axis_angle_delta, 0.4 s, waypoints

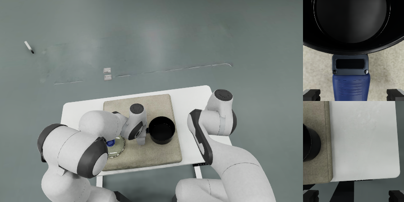R 312 -321 301, -1 0 -100, 1 -100 0, 78. L 380 33 118, 0 0 -100, -100 -5 0, 76. Camera -83 -38 1177, 54 0 -84, -4 -100 -2

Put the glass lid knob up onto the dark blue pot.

right rotation: 0.22 -0.51 -0.83 0.1
left position: -0.8 2.9 5.3; rotation: 0.51 -0.86 -0.04 0.2; gripper: 7.8
